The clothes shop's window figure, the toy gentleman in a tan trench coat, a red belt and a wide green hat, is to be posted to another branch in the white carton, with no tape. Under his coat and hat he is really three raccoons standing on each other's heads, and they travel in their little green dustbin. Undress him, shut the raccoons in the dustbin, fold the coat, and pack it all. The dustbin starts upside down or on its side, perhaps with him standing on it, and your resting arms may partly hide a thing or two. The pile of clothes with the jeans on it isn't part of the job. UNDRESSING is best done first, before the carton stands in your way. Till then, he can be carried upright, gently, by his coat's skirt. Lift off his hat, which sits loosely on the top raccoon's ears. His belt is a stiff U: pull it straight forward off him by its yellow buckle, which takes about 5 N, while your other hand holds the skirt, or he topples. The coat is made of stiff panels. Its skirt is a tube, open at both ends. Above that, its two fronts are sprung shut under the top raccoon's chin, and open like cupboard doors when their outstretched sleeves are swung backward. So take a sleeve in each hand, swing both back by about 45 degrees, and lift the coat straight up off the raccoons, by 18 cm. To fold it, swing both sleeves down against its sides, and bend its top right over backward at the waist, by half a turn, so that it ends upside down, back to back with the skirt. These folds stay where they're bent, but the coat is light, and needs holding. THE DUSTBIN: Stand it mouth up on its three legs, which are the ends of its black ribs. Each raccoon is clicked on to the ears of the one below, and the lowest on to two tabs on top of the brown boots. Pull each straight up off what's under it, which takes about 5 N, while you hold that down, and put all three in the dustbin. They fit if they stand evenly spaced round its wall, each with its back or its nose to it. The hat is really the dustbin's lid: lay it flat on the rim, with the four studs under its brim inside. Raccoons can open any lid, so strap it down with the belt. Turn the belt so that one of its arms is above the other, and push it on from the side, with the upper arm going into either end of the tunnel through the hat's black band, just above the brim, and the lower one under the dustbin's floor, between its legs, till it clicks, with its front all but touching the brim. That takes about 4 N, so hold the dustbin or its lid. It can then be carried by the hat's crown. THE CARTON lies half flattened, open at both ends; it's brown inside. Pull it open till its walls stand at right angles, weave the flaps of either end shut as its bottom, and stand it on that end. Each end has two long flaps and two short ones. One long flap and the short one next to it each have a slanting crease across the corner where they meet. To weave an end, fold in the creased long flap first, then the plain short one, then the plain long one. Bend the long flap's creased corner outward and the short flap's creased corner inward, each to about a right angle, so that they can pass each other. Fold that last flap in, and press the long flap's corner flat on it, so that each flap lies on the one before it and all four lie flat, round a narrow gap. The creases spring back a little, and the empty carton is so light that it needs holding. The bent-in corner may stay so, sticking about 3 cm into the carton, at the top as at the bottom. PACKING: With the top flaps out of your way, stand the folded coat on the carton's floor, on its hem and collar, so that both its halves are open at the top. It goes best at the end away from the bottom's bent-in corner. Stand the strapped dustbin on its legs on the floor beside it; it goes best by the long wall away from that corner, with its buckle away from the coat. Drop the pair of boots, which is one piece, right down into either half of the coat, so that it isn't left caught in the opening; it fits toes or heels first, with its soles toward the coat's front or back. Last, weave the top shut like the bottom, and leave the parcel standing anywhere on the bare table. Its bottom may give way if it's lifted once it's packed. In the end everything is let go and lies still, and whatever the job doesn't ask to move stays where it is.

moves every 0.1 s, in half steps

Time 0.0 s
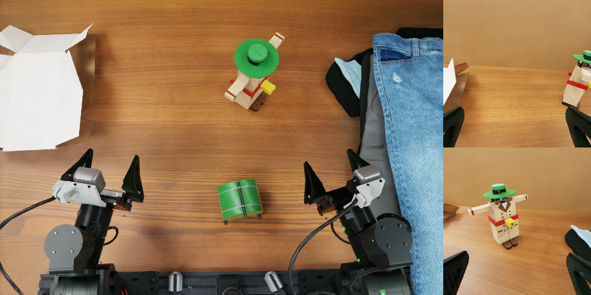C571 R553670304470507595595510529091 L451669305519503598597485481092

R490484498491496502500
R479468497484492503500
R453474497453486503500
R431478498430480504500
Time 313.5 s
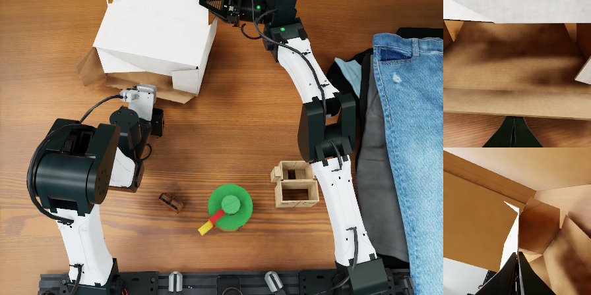C571 R490675398402502519509593536002 L460711357517536592598501481000

R499504496 L545410548528510490500
R499504496 L539418556528508490500
R499504496 L537432560525506492500
R499504496 L535446557520506493500
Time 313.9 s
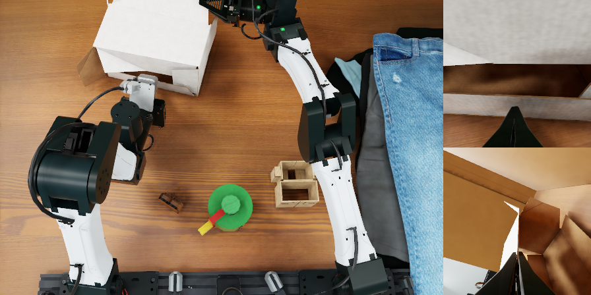C571 R490675398402502519509593536002 L462707362518531593598501481000

R499504496 L535456551518506493500
R499504496 L532458541515506493500
R498504494 L531460534513506494500
R494504492 L512456514515508496500
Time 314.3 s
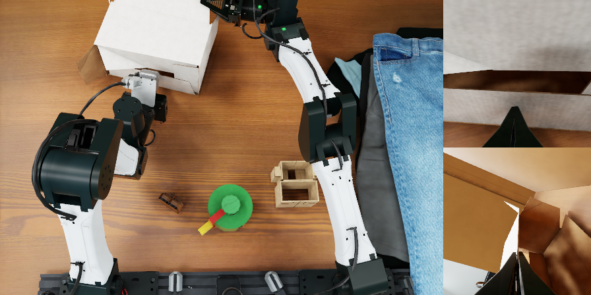C571 R491675399402502520509593535002 L462707365518529594598501481000

R492504491 L493452498516512497500
R492504491 L471452478517516499500
R492504491 L451454460517520499500
R494504492 L441454461516524500500
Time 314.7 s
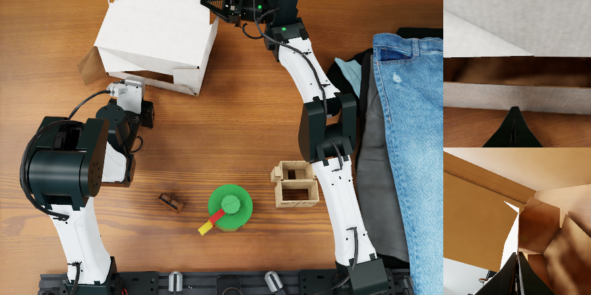C571 R491675399402502519509593535002 L453707360518528594598500481000

R494504492 L442446471518530500500
R494504492 L442448496520532502500
R493504495 L442452515520534502500
R495504497 L464454522518534503500
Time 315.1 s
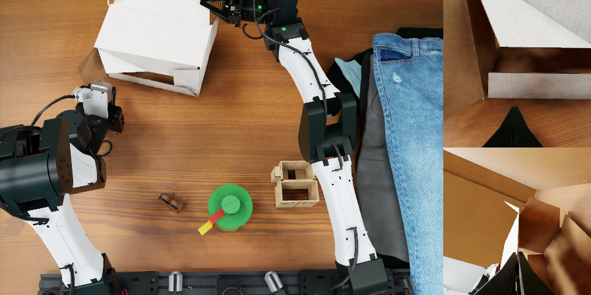C571 R490675398402502518509593535002 L438705358522525594597500477000

R495504497 L483460517517532504500
R495504497 L515486496507528502500
R495504497 L529504481500522500500
R495504497 L528504484499518498500
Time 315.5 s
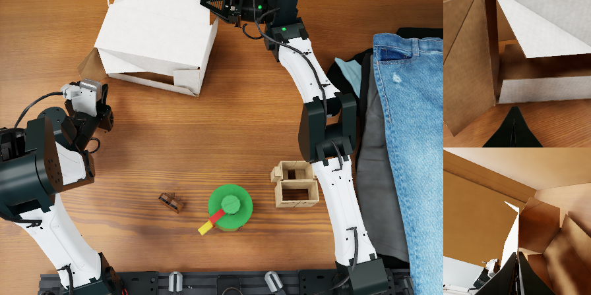C571 R490675398402502518509593535002 L434704358530523593595501469000

R495504497 L524502488499514498500
R495504497 L519494495503512500500
R495504497 L516492497504510499500
R495504497 L516490497504510499500
R495504497 L516490497504510499500
R495504497 L514490498504510499500
R495504497 L514490498504510499500
R495504497 L516488500504510499500
R495504497 L516488500504510499500
R495504497 L514488498504510499500
R495504497 L514488498504510499500
R495504497 L516488500504510499500
R495504497 L517472520508508501500
R495504497 L521456540514506501500
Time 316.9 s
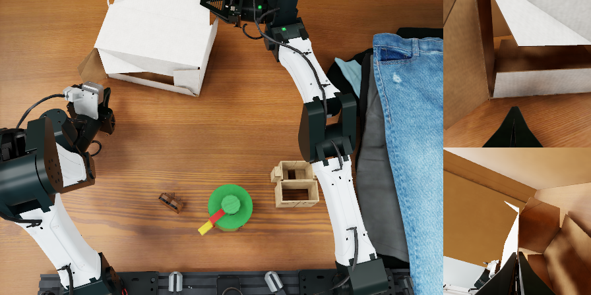C571 R490675398402502518509593535002 L435704358531524592595500468000

R495504497 L521446553514506501500
R495504497 L522446557513504500500
R495504497 L525456549509506498500
R495504497 L524460545509506498500
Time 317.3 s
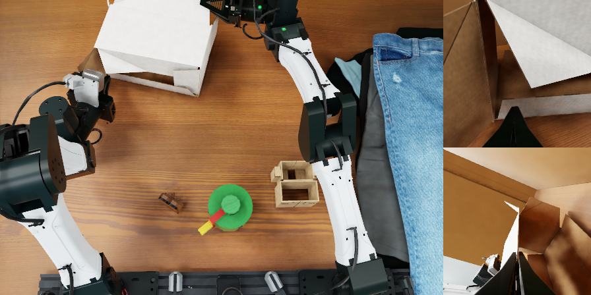C571 R490675398402502518509593535002 L435702364530523593595501469000

R496504498 L522448536512506498500
R496504498 L522434529514506498500
R495504497 L529442510510506497500
R495504497 L535442495507506496500
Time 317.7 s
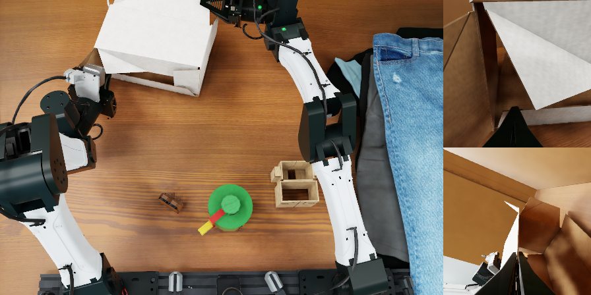C571 R490675398402502518509593535002 L436700366530523593595501469000

R496504498 L540428492507506496500
R496504498 L540420492510508497500
R495504497 L541414497512508498500
R495504497 L541414497512506498500
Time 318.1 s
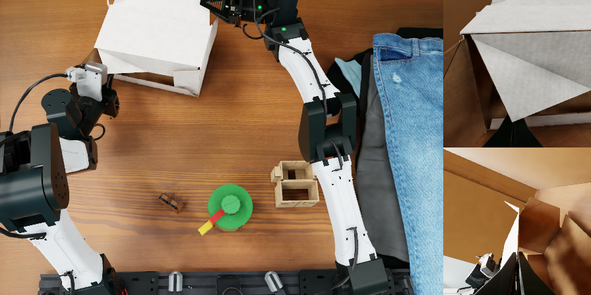C571 R490675398402502518509593535002 L439696364530525592595499470000

R493504498 L544408497514506498500
R496504498 L551400499517508499500
R496504498 L551400499517510499500
R494504499 L547402500517508499500
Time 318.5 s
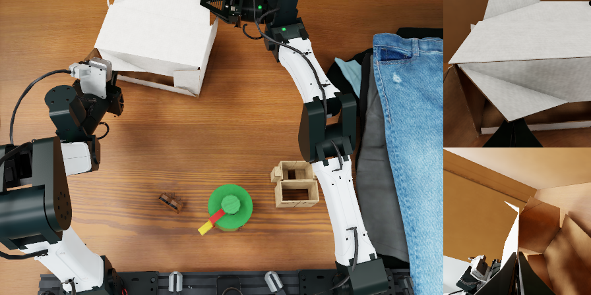C571 R490675398402502518508593535002 L443689363530525592595499469000

R493504498 L538420499516508497500
R493502498 L531434500513506497500
R494504499 L514448486514508498500
R494504499 L499448474517512502500
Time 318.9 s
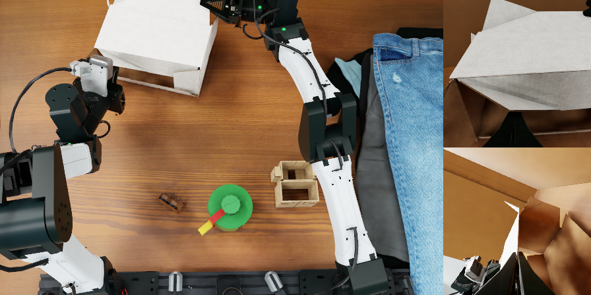C571 R490675398402502518508593535002 L444687362529524593595500470000

R496504498 L487460453518512503514
R494502499 L476472437515514503507
R494504499 L464478454519524507520
R493504498 L455476480524536514517
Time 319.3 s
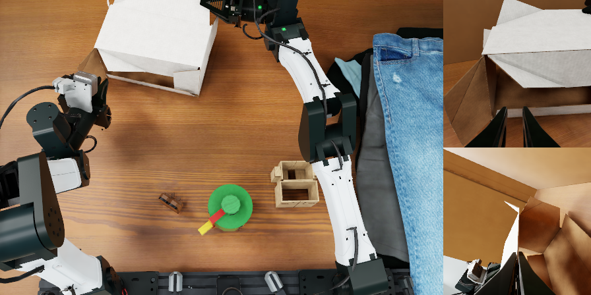C571 R490675398402502518508593535002 L437687354529522593595500470015

R496502498 L448478510529556520525
R494504499 L449490527531574524515
R494504499 L456480532537586529507
R494504499 L465470527541592531500
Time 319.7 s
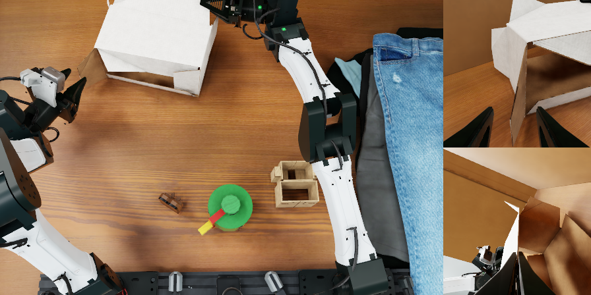C571 R490675398402502518508593535002 L421691359547518587587508451039

R493502498 L484460516544580528500
R494502499 L494450508552566527500
R494504499 L515464490541546518500
R494504499 L524482482532532510500
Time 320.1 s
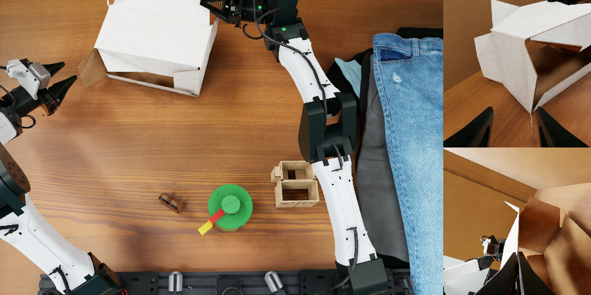C571 R490675398402502518508593535002 L416691362569516571568518429040

R494502499 L523484484524522504500
R494502499 L517484489516516500500
R494502499 L514482491513512500500
R494502499 L512480493512512498500
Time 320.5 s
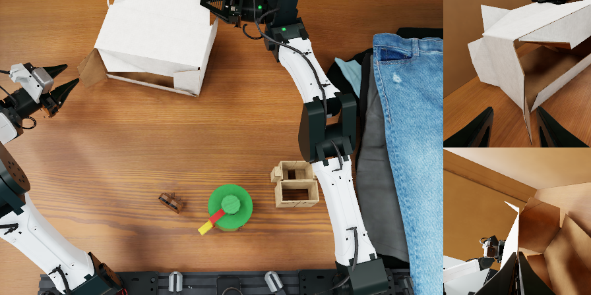C571 R490675398402502518508593535002 L418691361572515568564524427040

R494502499 L510482494510510497500
R494502499 L510482494509510495500
R494502499 L510482494506510495500
R494502499 L512486493505510493500
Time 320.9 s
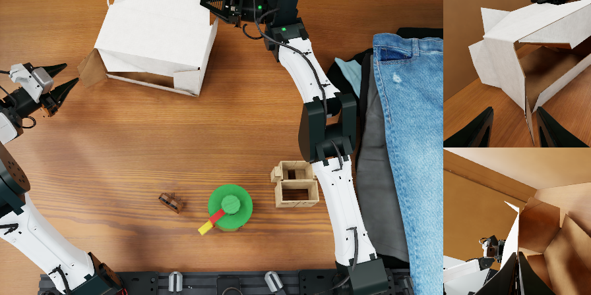C571 R490675398402502518508593535002 L418691361572514568564527428040

R494502499 L512484493506510495500
R496502498 L512484493506510495500
R496502498 L512484493506510495500
R494504499 L512484493506510495500
R496504498 L512484493506510495500
R496502498 L512484493506510495500
R494504499 L523488502505508496500
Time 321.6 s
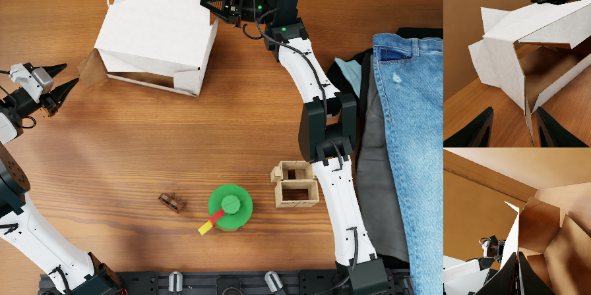C571 R490675398402502518508593535002 L418690361572514568564527428040

R494504499 L533490511503508497500
R496502498 L537494513499506496500
R494502499 L541498515498504494500
R494504499 L543502517495504494500
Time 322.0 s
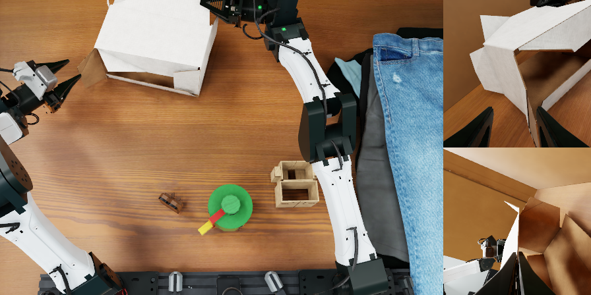C571 R490675398402502518508593535002 L420689363572512568563531429040

R496502498 L541506518492502491500
R496502498 L538506518494502492500
R494504499 L537506516492500494500
R496504498 L532506513492500494500
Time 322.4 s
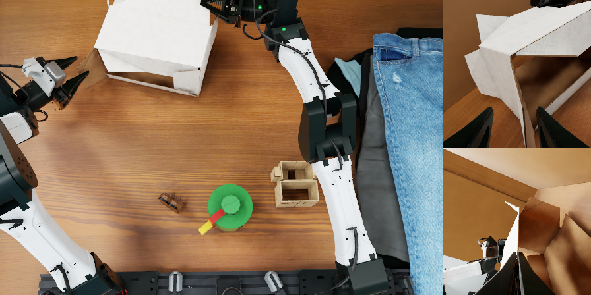C571 R490675398402502518508593535002 L424690365572512569564530429040

R496504498 L526504509495502494500
R494504499 L513502500498504494500
R494504499 L502502490498506494500
R496502498 L502498490499506496500
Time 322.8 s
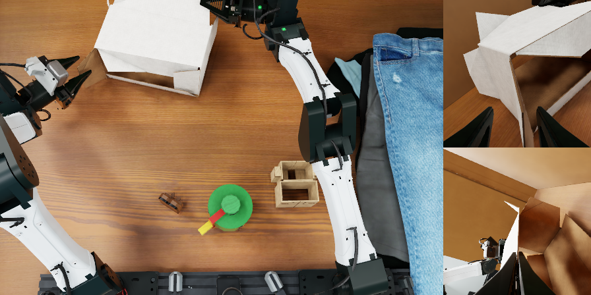C571 R490675398402502518508593535002 L424690366571512569564528429040

R494502499 L509496492499506496500
R494504499 L508494494500506497500
R494502499 L508496494500506497500
R494502499 L508494494503506497500
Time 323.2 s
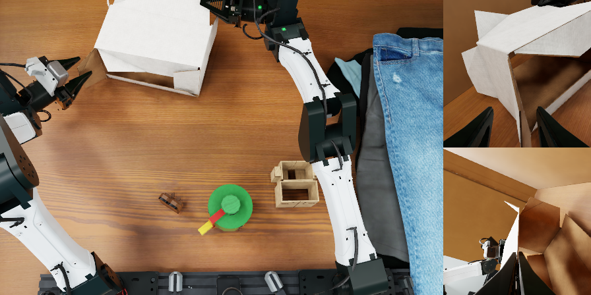C571 R490675398402502518508593535002 L425691366572512569564527428040

R496502498 L506492495503506497500
R496502498 L506494495503506497500
R494504499 L506496495500506497500
R494504499 L506496495500506497500
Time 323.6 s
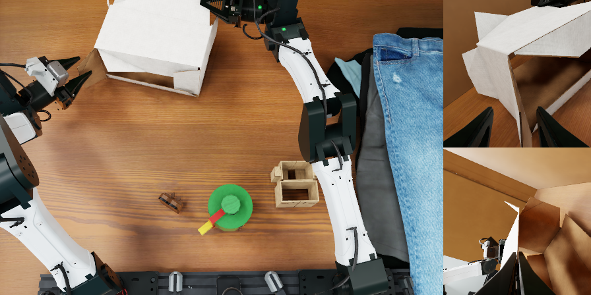C571 R490675398402502518508593535002 L425691366572512569564527428040

R494504499 L506494495500506497500
R494502499 L506494495503506497500
R494502499 L506492495503506497500
R494502499 L506492495503506497500
